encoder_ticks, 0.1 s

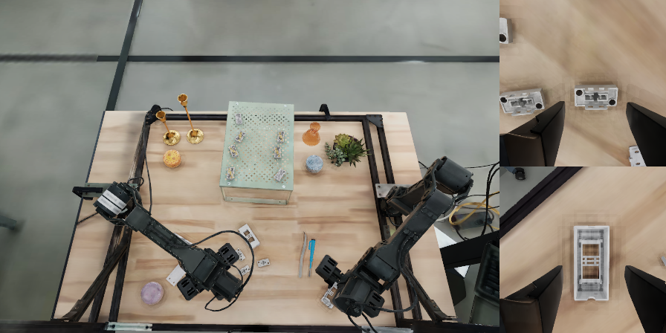R joints 51 96 60 -38 0 0, -270 -238 67, -22 19 -96, 64 77 0, 48. L joints -34 122 89 -59 0 16, -217 140 34, 2 2 -100, -64 77 0, 48. Camera -310 10 1022, 42 1 -91, 1 -100 -1
2628,3146,2734,1620,2043,2052,48,1658,3439,3056,1377,2050,2232,48

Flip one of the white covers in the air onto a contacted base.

2628,3146,2734,1620,2043,2052,49,1657,3448,3056,1386,2051,2225,49
